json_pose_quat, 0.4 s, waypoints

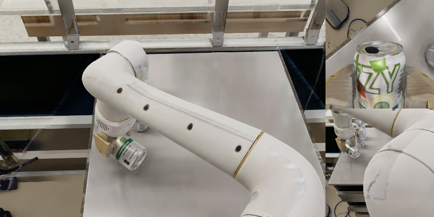R 592 181 65, 9 15 -99, 78 -63 -3, 63. Camera 122 90 771, 63 -4 -78, -6 -100 0
{"arm": {"position": [0.592, 0.181, 0.065], "rotation": [0.049, -0.899, -0.430, -0.071], "gripper": 0.063}}

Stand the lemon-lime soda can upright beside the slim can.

{"arm": {"position": [0.589, 0.165, 0.081], "rotation": [0.137, -0.866, -0.440, -0.195], "gripper": 0.056}}
